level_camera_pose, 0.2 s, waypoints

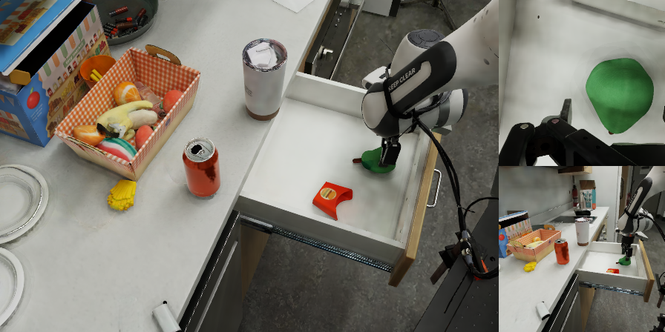R 312 956 695, -1 100 0, -10 0 -100, 88. Camera 1041, 0 83 56, 100 0 0
R578739424499600500490500400088

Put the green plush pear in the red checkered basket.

R578744424499600500491500400088
